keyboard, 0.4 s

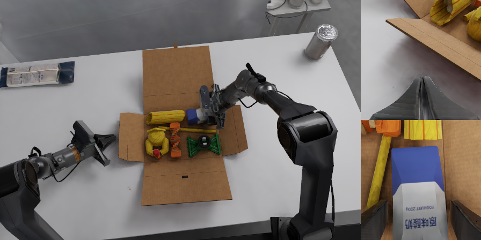R 59 847 423, -53 85 -2, -5 -1 100, 64. L -260 852 340, 64 50 58, 68 -3 -73, 0. Camera 875, -3 90 43, 100 3 0

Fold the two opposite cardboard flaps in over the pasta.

R> d4 r15 w1
